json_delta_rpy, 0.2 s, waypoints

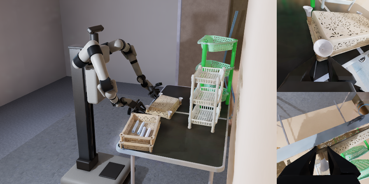R 337 82 18, 79 31 -53, -8 91 40, 31. L 369 364 17, 73 -42 -54, -38 -91 19, 31. Camera 918 -1653 842, -32 88 -34, 94 34 0

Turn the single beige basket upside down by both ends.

{"right": {"position": {"x": -20.9, "y": -1.9, "z": 3.0}, "rotation": {"roll": -1.0, "pitch": 11.7, "yaw": 1.5}, "grip": 0.41}, "left": {"position": {"x": -21.2, "y": 2.7, "z": 6.5}, "rotation": {"roll": 1.4, "pitch": 12.5, "yaw": 0.5}, "grip": 0.42}}
